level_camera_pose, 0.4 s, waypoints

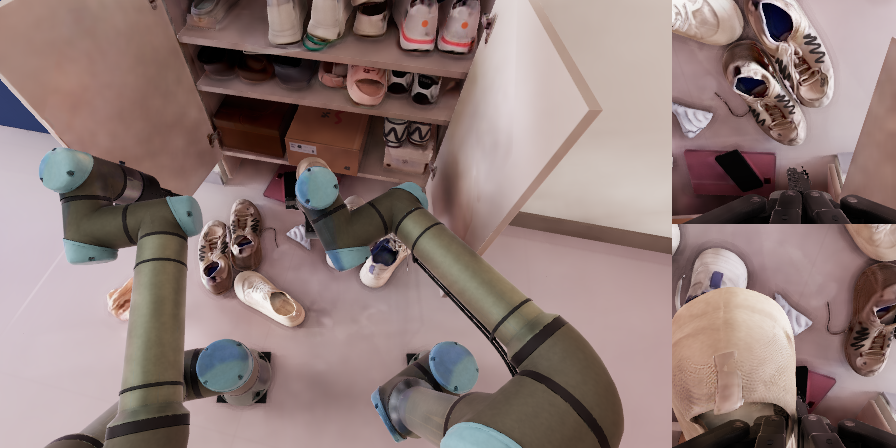R -67 735 514, -12 87 48, -99 -9 -9, 8. L -403 699 510, 15 88 45, -95 0 31, 0. Camera 1063, 0 85 53, 100 0 0
R483684378488587548401491491008 L399675377515588545405500531000

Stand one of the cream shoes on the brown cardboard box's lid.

R491675418508587549406491532000
